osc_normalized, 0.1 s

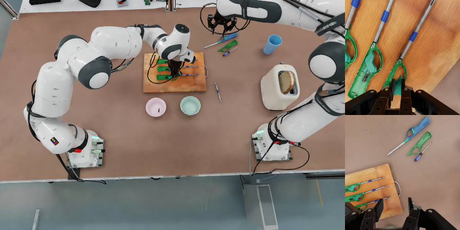R 501 -233 289, -1 -1 -100, -25 -97 1, 51. L 395 11 56, -10 12 -99, -87 -49 3, 16. Camera -230 25 1098, 33 0 -94, -4 -100 -1

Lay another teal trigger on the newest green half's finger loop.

[-0.002, -0.001, 0.001, 0.000, 0.000, 0.000, -0.14, -0.002, -0.002, 0.003, 0.000, 0.000, 0.000, 1.00]
